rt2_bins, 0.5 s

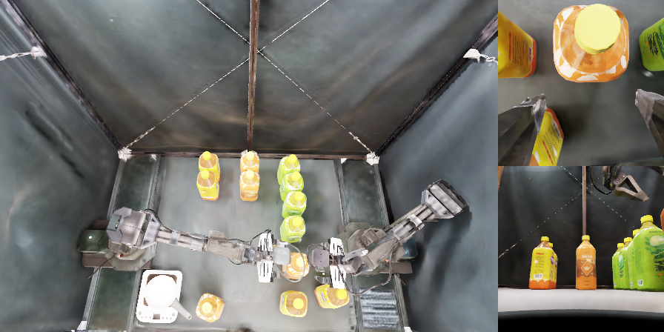R -88 -236 207, 3 48 -88, 100 -8 -1, 69. L -77 -124 209, -3 -73 -69, 100 -4 1, 69. Camera -214 13 1251, 43 -1 -90, 1 -100 2

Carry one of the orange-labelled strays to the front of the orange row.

0 128 134 86 128 128 128 0 128 122 86 128 128 128 0
